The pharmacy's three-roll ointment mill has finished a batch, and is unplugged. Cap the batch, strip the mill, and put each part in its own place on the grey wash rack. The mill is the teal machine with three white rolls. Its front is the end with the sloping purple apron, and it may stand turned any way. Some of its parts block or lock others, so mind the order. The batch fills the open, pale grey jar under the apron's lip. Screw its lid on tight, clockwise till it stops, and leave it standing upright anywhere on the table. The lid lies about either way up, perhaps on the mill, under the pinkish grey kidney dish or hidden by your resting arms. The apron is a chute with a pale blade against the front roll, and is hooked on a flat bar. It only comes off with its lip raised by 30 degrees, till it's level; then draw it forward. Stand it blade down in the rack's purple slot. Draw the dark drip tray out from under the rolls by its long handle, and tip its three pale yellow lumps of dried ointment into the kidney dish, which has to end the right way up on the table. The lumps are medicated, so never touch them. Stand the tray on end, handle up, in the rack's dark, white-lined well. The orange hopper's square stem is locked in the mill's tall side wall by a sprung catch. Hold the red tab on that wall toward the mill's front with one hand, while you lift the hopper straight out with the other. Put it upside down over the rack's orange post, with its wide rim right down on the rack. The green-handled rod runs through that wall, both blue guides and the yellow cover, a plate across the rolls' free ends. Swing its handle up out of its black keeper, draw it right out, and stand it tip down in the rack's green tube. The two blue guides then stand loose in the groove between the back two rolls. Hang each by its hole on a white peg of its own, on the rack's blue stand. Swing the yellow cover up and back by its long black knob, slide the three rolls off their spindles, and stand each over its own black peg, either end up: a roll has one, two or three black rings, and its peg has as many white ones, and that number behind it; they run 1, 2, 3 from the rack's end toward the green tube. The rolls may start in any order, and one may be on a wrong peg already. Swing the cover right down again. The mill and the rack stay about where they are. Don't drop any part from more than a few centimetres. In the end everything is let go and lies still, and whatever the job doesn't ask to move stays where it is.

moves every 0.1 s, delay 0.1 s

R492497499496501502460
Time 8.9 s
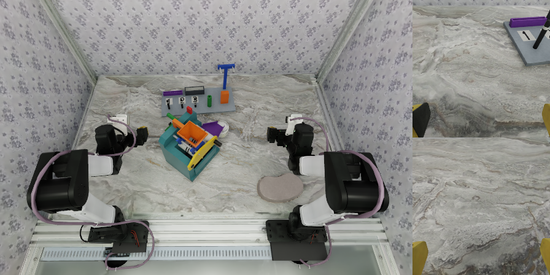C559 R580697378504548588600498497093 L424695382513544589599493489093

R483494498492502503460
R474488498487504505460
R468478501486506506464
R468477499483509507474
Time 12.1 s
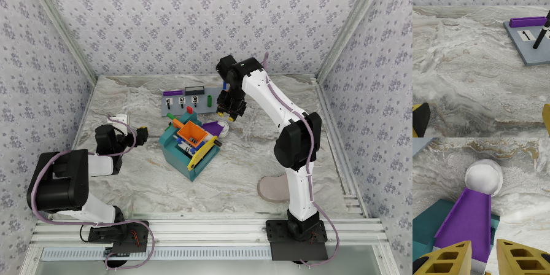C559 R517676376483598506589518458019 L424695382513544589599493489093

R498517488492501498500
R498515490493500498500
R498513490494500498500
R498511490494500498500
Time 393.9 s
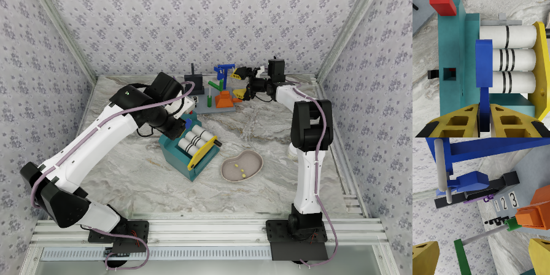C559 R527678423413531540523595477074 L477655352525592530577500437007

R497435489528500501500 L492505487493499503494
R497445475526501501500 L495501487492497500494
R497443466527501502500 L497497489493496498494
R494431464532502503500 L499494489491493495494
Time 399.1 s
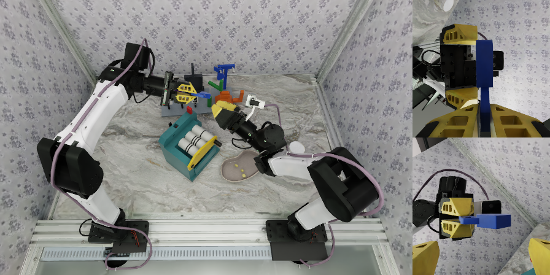C559 R506638363424466556523566571074 L493630366597524492524426563007

L501498499
L500499500
hold
hold
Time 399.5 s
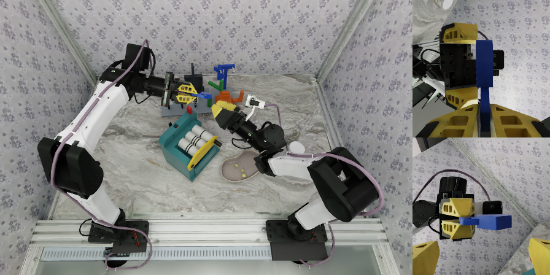C559 R506638363424466556523566571074 L493630366597524492523426563007

hold
R494499505
R488496509
R484495513
R484502515
R485512516495501497500
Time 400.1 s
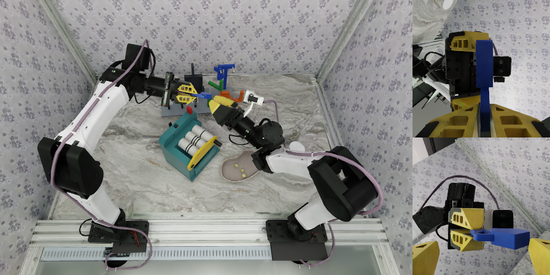C559 R503631364425461554520564574074 L493630366597524492523426563007

R489516514495501496500
R490515513495501496500
R491513512496501497500
R490512512496500497500
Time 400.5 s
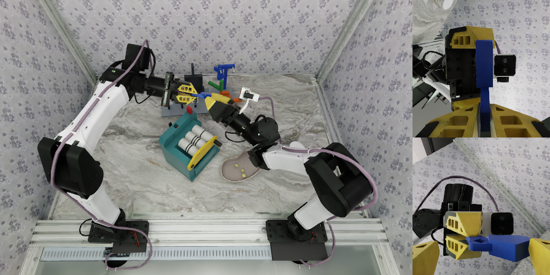C559 R501632366425462554520565573074 L493630366597524492523426563007

R489512512496500497500
R488511512497500497500
R489510509497499497500
R490510506498499497500
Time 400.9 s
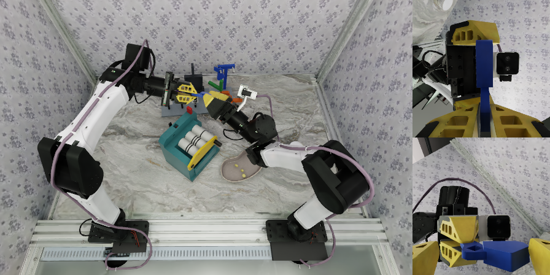C559 R500632369426463556521566572074 L493630366597524492523426563007

R491510503498499497500 L500499498
R491510503498498497500 L500499498
R491510503498498497500 L500499498
R491510503499498497500 L500500498
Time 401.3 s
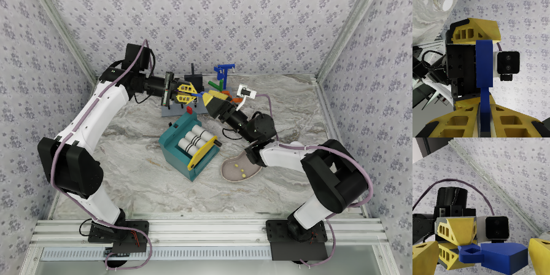C559 R500632370426464557522567571074 L493630366597524492523426563007

R493509502499498497500 L500499498
R497509501499499497500
R500506501
R501504501
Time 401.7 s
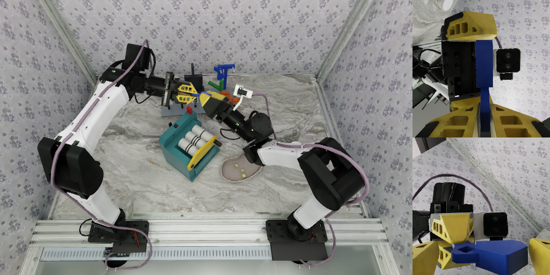C559 R497634370425466556522567571074 L493630366597524492523426563007

R501503501
R502502501
R502502501
R501502501
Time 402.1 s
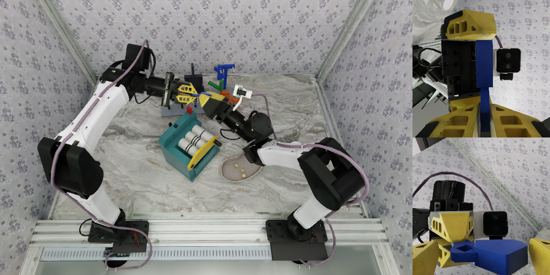C559 R497634370424466555522567571074 L493630366597524492524426563007

R501502500
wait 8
R500502500499500500460
R500501500499500500460
R500500499500500500460
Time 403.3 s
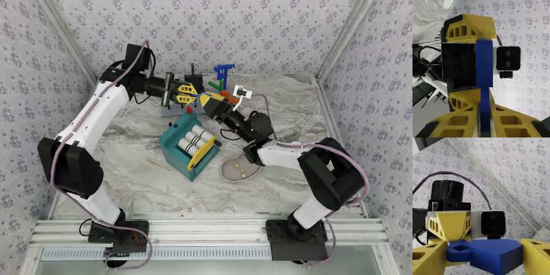C559 R497634370424466556522567571059 L493630366597524491524426564007

R500500500500500500460
R500500500500500500460
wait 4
L500500501500500500540
L500500501500500500540
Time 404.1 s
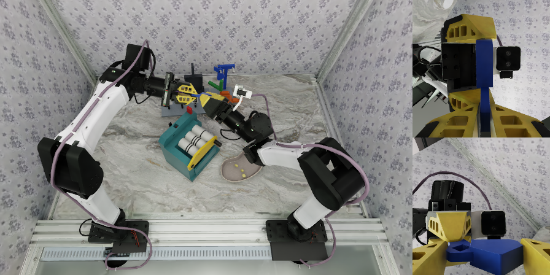C559 R497634370424466556522567571059 L493630366597524491524426564013

L500500501500500500531
L500500501500500500505
hold
hold
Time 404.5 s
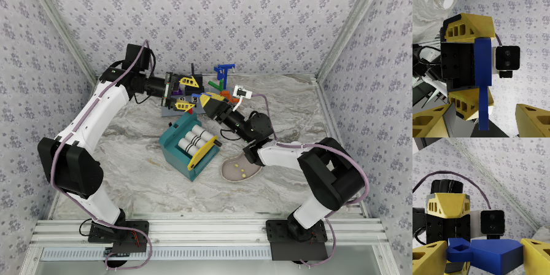C559 R497635370424467556523567570059 L493630366597524491524426564049

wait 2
L489497502
L478495504500499500500
L471493504
L468499505497499500500
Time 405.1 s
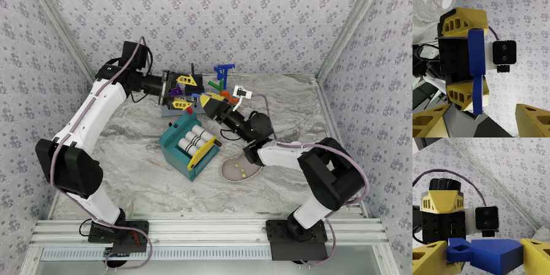C559 R497635370424467556523567570059 L489626366597524494523423560049

L471506503494500500500
L474510501492501500500
R508506510495499500490 L470511499495498502500
R516514521489497499490 L465510498499494503500
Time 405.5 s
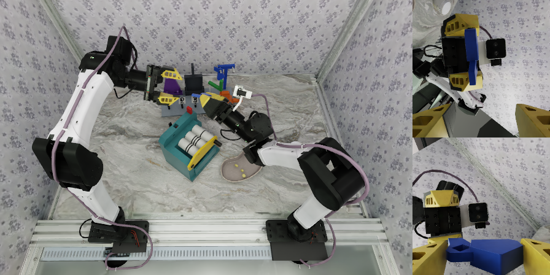C559 R497635370424467556523567571059 L480624368597525496522422559049

R515514520489497499490 L472510496499495503500
R517518525485496499490 L471509494503492504500
R515518525483494500490 L468508491505490505500
R515516526483493500490 L466507492506489506500
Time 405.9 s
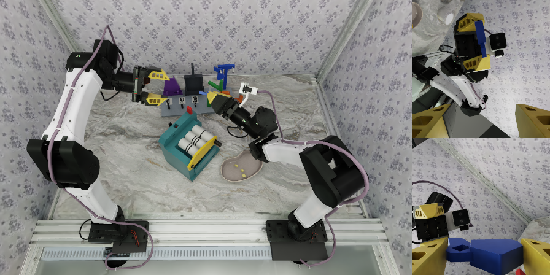C559 R504641377423476558523575562059 L470626367596527504520422559049

R520515530482493500490 L475504498507492505500
R520515529481492500490 L488507502504496504500
R518514527482492500490 L496512503
R519516528480492500490 L497512504
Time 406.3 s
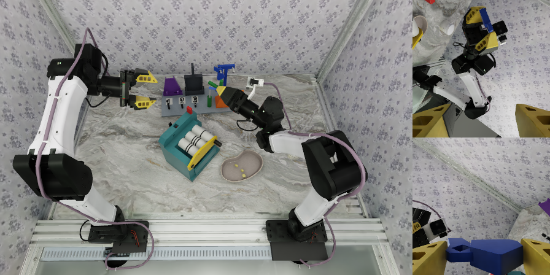C559 R513646387421486559522584550059 L464624365595529511518419555049

R519518528480491500490 L498511503
R519517527480492500490 L498509503
R520518528480492499490 L498507503
R520519528479492499490 L498502502
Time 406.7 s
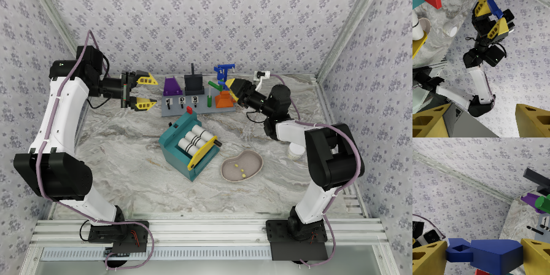C559 R520651396418497557521591536059 L464627366594531512519419556049

R518517526480493499490
R518521526478493500490
R517525527477493500490
R514524524479493500490
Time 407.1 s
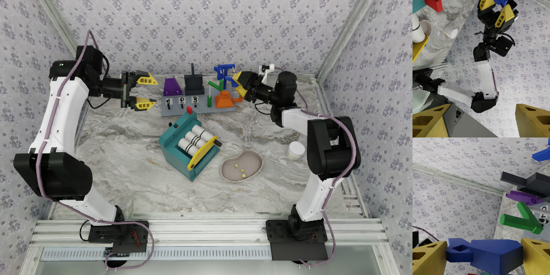C559 R527656406415507552521596521059 L464627366594531512519419556049

R513528524478494499490
R511531524477493499490
R508528521480494499490
R504533520480494499490
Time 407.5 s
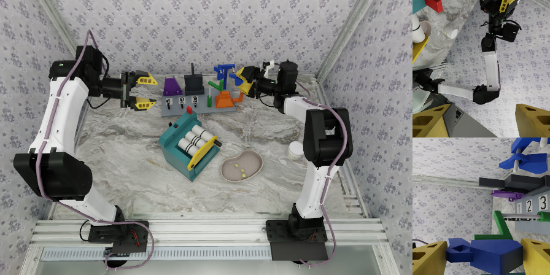C559 R530663416413517547521598504059 L464627366594531512519419556049

R500534516482494499490
R497532516484494499490
R498525510487495500490
R498518509490496500490
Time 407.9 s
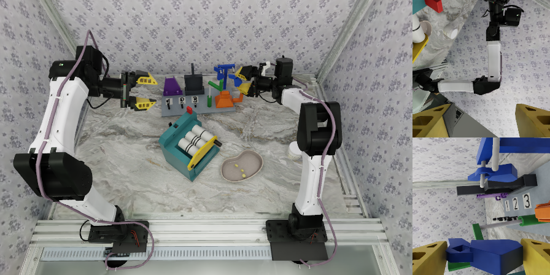C559 R530673422412524541522597489059 L464627366594531512519419556049

R497511509493496500490
R497507511495496500490
R497506506496497501490
R498506504496497501490
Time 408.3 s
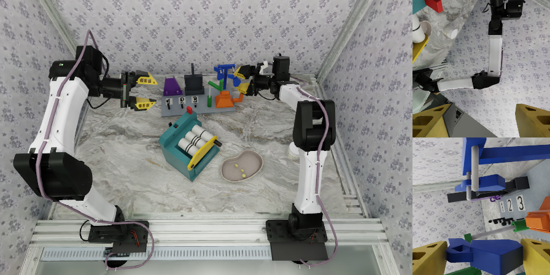C559 R530675426412526538523596486059 L464627366594531512519419556049

R497505504497497501490
R497503506498497501490
R497503506498497501490
R497503506498497501490
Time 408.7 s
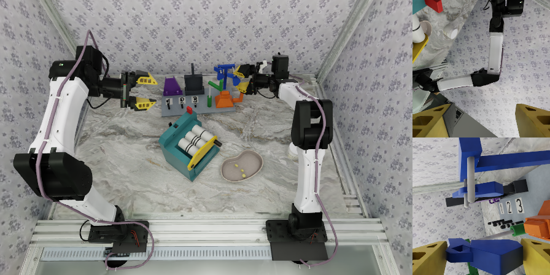C559 R530676428411527538523596485059 L464627366594531512519419556049

R497503505498498501490
R497503502498498501490
R498503500498498501490
R498502500498498501490
